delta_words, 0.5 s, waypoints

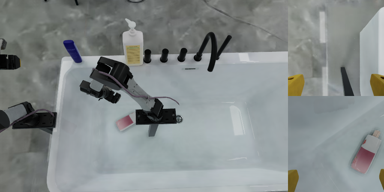R -186 1131 462, 18 91 38, 85 5 -52, 93. L -607 816 472, -1 92 40, 100 0 4, 74. Camera 1495, 1 93 36, 100 -2 0

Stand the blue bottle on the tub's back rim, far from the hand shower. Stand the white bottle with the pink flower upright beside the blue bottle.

R right 99 down 167 near 55 tipnear 19 cw 22 tipleft 15 open 1 L tipaway 0 close 1
